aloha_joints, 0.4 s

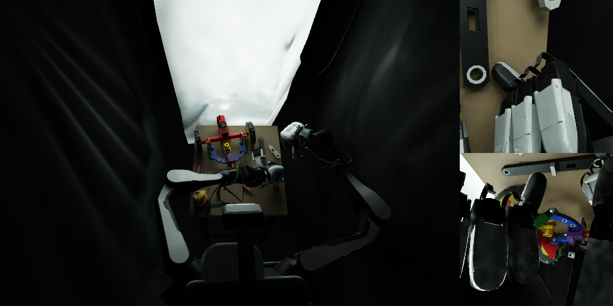R joints 4 -54 73 2 -44 -79, 480 -240 145, -35 38 -86, -92 -31 24, 48, tips 48 107 63, 49 34 70, 27 74 -2, 39 71 -18, 48 69 -36. L joints 22 -105 79 11 13 115, 450 -140 3, 25 11 -96, 8 -99 -9, 29, tips 33 -107 65, 36 -42 72, 25 -74 9, 40 -72 -4, 57 -69 -15. Camera -100 38 1163, 49 -1 -87, 1 -100 1
[0.389, -1.838, 1.386, 0.193, 0.225, 2.000, 0.29, 0.033, -0.107, 0.065, 0.036, -0.042, 0.072, 0.025, -0.074, 0.009, 0.040, -0.072, -0.004, 0.057, -0.069, -0.015, 0.062, -0.947, 1.269, 0.031, -0.776, -1.381, 0.50, 0.048, 0.107, 0.063, 0.049, 0.034, 0.070, 0.027, 0.074, -0.002, 0.039, 0.071, -0.018, 0.048, 0.069, -0.036]

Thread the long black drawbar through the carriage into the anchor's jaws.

[0.398, -1.838, 1.387, 0.205, 0.208, 1.985, 0.19, 0.033, -0.103, 0.064, 0.036, -0.043, 0.072, 0.025, -0.074, 0.009, 0.040, -0.072, -0.004, 0.057, -0.069, -0.015, 0.062, -0.947, 1.269, 0.031, -0.776, -1.381, 0.47, 0.048, 0.107, 0.063, 0.049, 0.033, 0.070, 0.027, 0.074, -0.002, 0.039, 0.071, -0.018, 0.048, 0.069, -0.036]
